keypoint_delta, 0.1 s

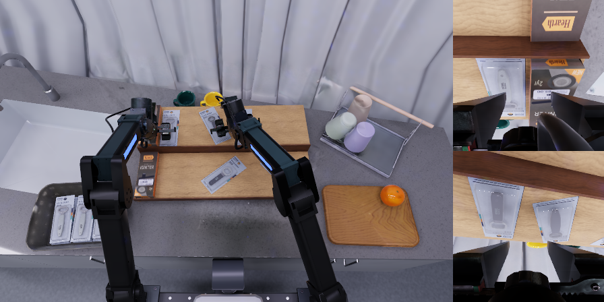R 9 886 584, -15 77 62, -98 -1 -22, 57. L -269 895 549, -1 90 43, -100 -1 -2, 57. Camera 1035, -1 88 47, 100 1 0

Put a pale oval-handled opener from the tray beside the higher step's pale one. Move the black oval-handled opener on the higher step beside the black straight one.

R477509501469502501485502480 L478497474505496505496496505
